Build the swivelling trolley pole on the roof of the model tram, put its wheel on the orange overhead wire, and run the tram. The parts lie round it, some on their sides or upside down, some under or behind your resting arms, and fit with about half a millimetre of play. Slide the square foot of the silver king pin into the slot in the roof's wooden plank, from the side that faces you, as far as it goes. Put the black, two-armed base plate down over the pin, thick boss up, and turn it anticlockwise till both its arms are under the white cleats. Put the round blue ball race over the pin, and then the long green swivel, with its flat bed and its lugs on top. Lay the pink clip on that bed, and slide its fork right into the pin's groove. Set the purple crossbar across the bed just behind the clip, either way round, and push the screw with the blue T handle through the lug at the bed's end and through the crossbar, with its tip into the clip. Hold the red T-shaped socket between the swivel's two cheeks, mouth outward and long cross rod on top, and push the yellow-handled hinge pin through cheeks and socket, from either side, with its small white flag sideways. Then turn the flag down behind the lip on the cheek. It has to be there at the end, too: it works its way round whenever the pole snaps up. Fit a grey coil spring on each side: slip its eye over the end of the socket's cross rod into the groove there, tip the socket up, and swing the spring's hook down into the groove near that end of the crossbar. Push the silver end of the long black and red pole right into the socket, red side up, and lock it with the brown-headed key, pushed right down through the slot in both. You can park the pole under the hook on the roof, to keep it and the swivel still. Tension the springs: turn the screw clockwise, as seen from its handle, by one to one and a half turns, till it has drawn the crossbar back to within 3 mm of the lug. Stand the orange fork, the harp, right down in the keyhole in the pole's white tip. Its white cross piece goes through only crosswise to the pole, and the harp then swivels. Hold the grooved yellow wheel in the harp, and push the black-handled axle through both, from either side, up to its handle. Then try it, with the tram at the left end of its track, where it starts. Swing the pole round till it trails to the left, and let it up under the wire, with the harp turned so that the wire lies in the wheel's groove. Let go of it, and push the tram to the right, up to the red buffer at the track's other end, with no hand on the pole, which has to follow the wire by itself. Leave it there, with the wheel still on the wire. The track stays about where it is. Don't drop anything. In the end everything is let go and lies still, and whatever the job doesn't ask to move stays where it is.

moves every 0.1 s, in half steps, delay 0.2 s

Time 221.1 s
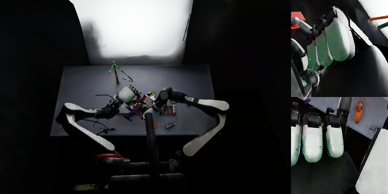C562 R510771372521586546550450571056 L490771388565573521545440566011

R501512506
R502514506
R502516506
R502516506
R502514504
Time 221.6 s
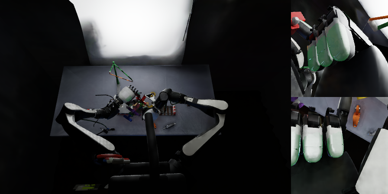C562 R511775373521586546550450571056 L490771388565573521545440566011

R501508502
R501504502
R501502502500500500460
R501500502500500500460
R500500500500500500460
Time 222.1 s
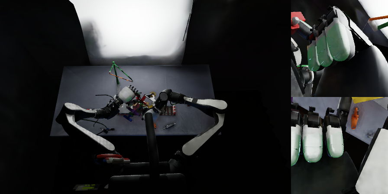C562 R511777373522586546550450571052 L490771388565573521545440566011

R500500500500500500461
R500500500500500500461
R500500500500500500461
hold
hold
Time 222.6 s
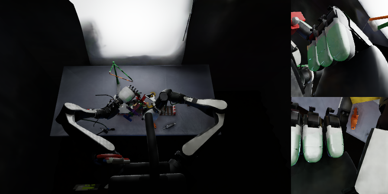C562 R511777374522586546550450570042 L490771388565573521545440566011

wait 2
R500498500485500506490
R500496500472498512490
R501498502467500519490
R500500500466502521490
R500500500466504521490
R500500500466502521490
R500502500467500520490
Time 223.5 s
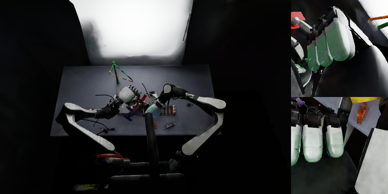C562 R511777374509596527554473579042 L490771388565573521545440566011

R500502500467500520490
R500502500465502519490
R500502500465502519490
R500504500479500511490
R500506500493498503490
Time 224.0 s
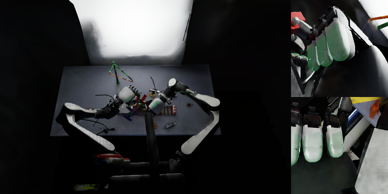C562 R511776374491600499557506582042 L490771388565573521545440566011

hold
R497502497
R498502496
hold
hold
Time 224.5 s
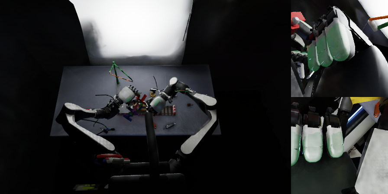C562 R511776374487599493556513582042 L490771388565573521545440566011

R499502498500500500521
R499502498500500500521
R500502500500500500518
R501498502500500500511
R501498502500502500507
R501498502500502500506
R503498503500502500505
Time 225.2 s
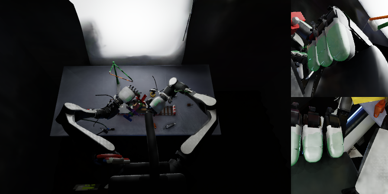C562 R511777374487599493556513582052 L490771388565573521546440566011

R503498501500500500505
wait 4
L502502499500500500524
L500500500500500500524
L500500500500500500518
L499504498501500502512
L501504497500500500508
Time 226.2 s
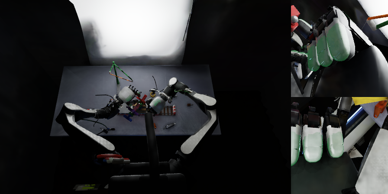C562 R511777374487599493556513582054 L490770389565572522545440566020

L499504498498500501506
L499502498500500500505
L499502498500500500505
L500502500500500500505
L500500500500500500505
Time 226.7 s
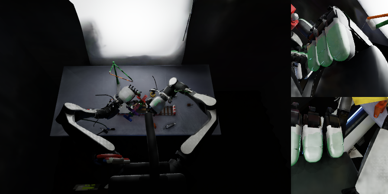C562 R511777374487599493556513582054 L490770389565572523545439566025

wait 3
L485494504
L466488508
L449480513
L439476520
L447480518
L461486515
L479494507
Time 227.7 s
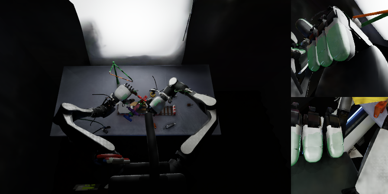C562 R511777374487599493556513582054 L484767390567572521544440566026

L488498503
L496500500
hold
hold
hold
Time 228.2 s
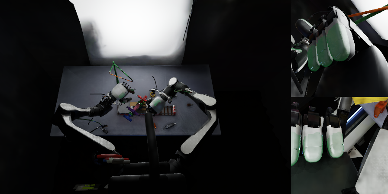C562 R511777374487599493556513582054 L480765391566572522544439566026

R489476511
R479452522
R494440542494516502507
R516444558488534503507
R544466557481546502511 L510494493506508504505
R566484557480550498510 L523488488511516506505
R576492555477552497512 L541480478517526510507
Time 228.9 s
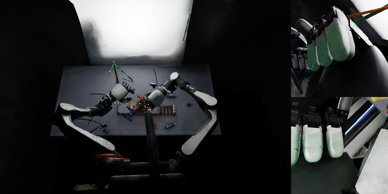C562 R510766380485598487566520573057 L480765391565572522545439565026

R576490555478554499510 L551472472523532512507
R571488554480554500513 L559470466527538512508
R573490554480554498511 L565470464527540512507
R573488554480552498513 L566468465527540512508
R573488554480552498510 L564468466527538512508
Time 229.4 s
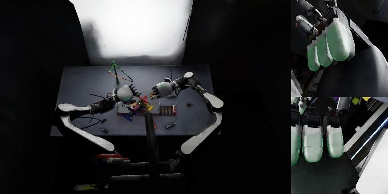C562 R524764392479594474589530534068 L490761384562576519566436539029

R572488552480554498513 L566468465527538512509
R572488552478554499510 L567468463527540512507
R563490545481546497511 L567476465529540512507
R553492538486536497508 L568484466529540512506
R537494525493524499508 L569506464527540512507
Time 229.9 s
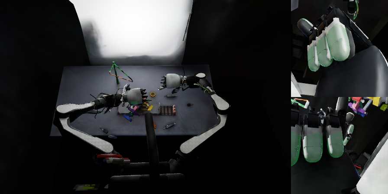C562 R539762403467588466594531488079 L503755375558580516581442499034

R526496519496518500506 L571520463528540510506
R515498509497510499505 L572542460526542511506
R509498505 L573556458525544513506
R504498500 L575570457525544513505
L576574454525542513505
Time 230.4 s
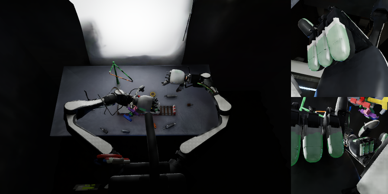C562 R545761408462586466591529471084 L517761366553583517580458458037

L577576452525542513505
L578574449524544511505
L580574448524544511500
L580574448523544514500
L571564452520538511500
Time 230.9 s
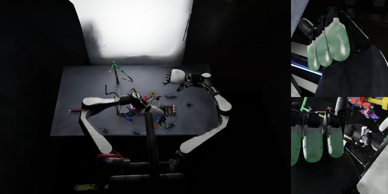C562 R546761408462586467591528470084 L531779358548585520564482425038

L563550458517532508500
L545534468511522504500
L533522475506514504500
L520510485503508501500
L510502493
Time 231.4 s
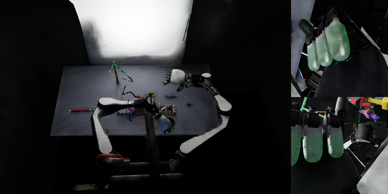C562 R546761408462586467591528470084 L542792350546586522544500410038

L506500498
L504500498
L504498498
L504498498
L504498498
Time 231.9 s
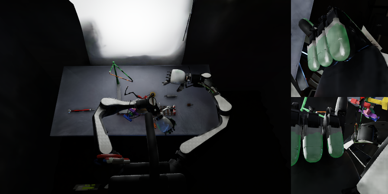C562 R546761408462586467591528470084 L544793349545587521542501409038

hold
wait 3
L499506498498500501494
L498512496498500501494
L498516496
L497518493
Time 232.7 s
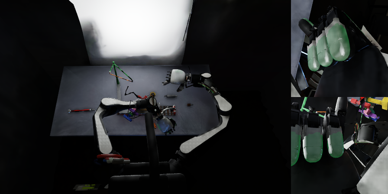C562 R546761408462586467591528470084 L544794349545587521541500409038

L499518494
L498512496
L499512498
L499514498
L499516498
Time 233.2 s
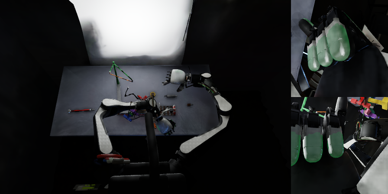C562 R546761408462586467591528470084 L544797348545587520541500409037

L499514498
L500512500
L500514500
L500510500
L499506498
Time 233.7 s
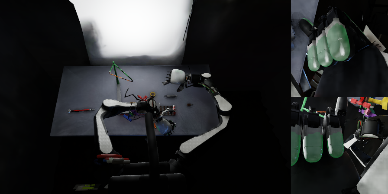C562 R546761408462586467591528470084 L544799348545587521541500409037

L500500500
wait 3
L500502500500500500486
L500504500500500500486
L500504500500500500469
L499502498500500500476
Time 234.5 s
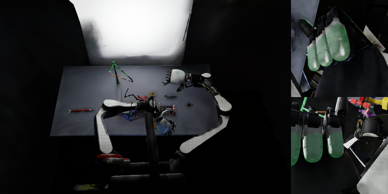C562 R546761408462586467591528470084 L544800348546587520541500409029

L499500498500500500487
L499502498500500500487
L498502501500500500487
L498486505
L497468508502498499490
L498458505
L500452504
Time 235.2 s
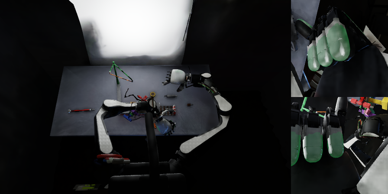C562 R546761408462586467591528470084 L544800348545587520541500409016

L501468506
L500484504
L497496503
L499496503
L499496503
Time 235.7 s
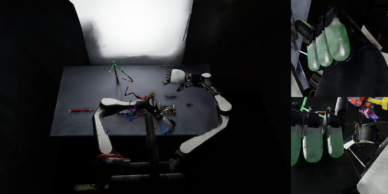C562 R546761408462586467591528470084 L544793348546586521541500409016

L499496503
hold
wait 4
R481504497490500502500 L482486503495494504490
R465508493482502503500 L464474507492488508490
R443514489470504506490 L434450518491478510490
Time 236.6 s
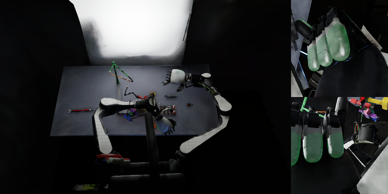C562 R546761407462586466591528469084 L543793348545587521542500409016

R421520484460504508490 L408434524488470514490
R410526482456504510484 L392422531487466514490
R407530481454504509487 L384422534487464516490
R407530481452506510483 L382422535490464517490
R404530480452506510488 L383420533489464515490
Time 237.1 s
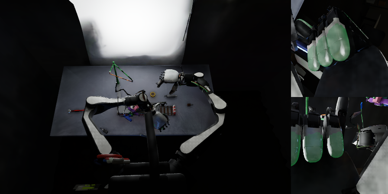C562 R533764404455569443587521456073 L526780351530594518560496420016

R404530480455506511483 L400432530490470513490
R405530477454504509488 L415444525494474511490
R417528479460504508487 L441464519497482508490
R428524483468502507492 L462474512498490505490
R449518487476502506493 L479488507499494503490
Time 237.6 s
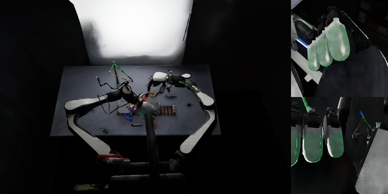C562 R515768400446540426583509445051 L505765356514598514577498437016

R465514493486500504500 L493496503
R481508495492500501500
R491504499
R496502500
hold
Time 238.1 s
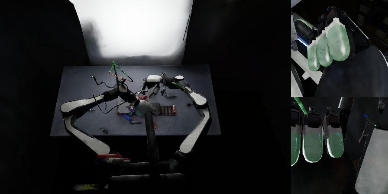C562 R505771397443524421582502442042 L500762357511598513580499440016

hold
hold
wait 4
R498508501500502500500
R497516499498506501500
R496524495
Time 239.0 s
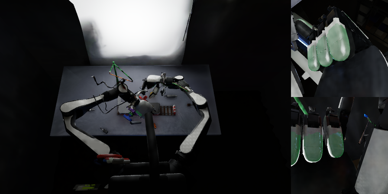C562 R504771397443523421581502442042 L500762357511598513580499440016

R495524493
R493520490
R492512492
R496512495
R496512495
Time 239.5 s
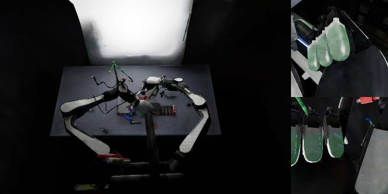C562 R504776397441523422580501440042 L500762357511598513580499440016

R494516492
R495516493
R496512495
R497506497
hold
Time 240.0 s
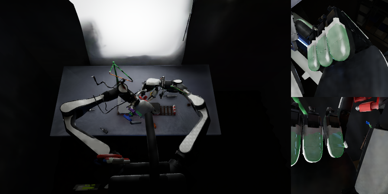C562 R503779395441522422580501440042 L500762357511598513580499440016

R500500500500500500460
R502502499500500500460
R500502500500500500475
R500500500500500500488
R500500500500500500488
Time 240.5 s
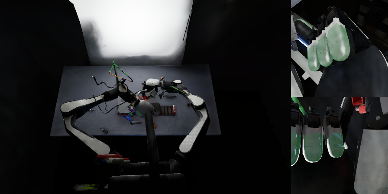C562 R502779395441522422580501440016 L500762357511598513580499440016

R500500500500500500488
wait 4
R499472498
R498444496
R491434484
R481424471499498507490
R480432474497498512490
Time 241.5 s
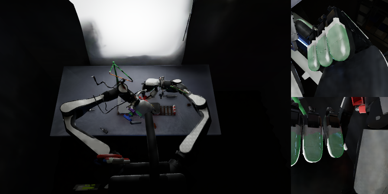C562 R502778395442525422580499440016 L500762357511598513580499440016

R482446479493496514490
R486460487493496514490
R486470488494496511490
R489474489495498509490
R490478491497498508490
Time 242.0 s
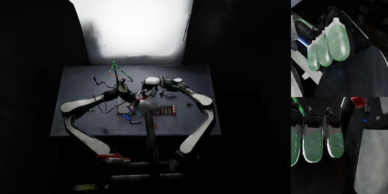C562 R502771393442527424579499439016 L500762357511598513580499440016

R491482495497498508490
R494488496
R496492500
R498496501
hold
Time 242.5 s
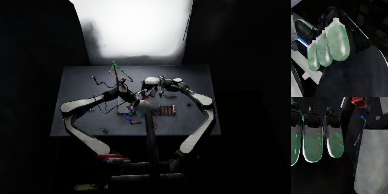C562 R501769392442524422580501440016 L500762357511598513580499440016

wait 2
R497496497
R495492493
R495494493
R496496495
R498498496
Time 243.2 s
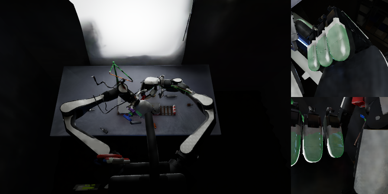C562 R500768391441524423580501440016 L500762357511598513580499440016

R498498496
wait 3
L501508506
L503516512501502497490
L502522519501504497490
L501526522502504499490
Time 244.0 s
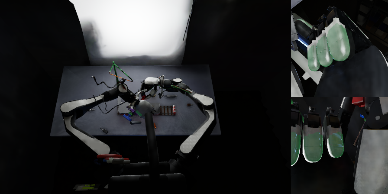C562 R500768391441524423580501440016 L500762358512598514580499440016

L501520517
L502514510
L502508504
L503504501
hold
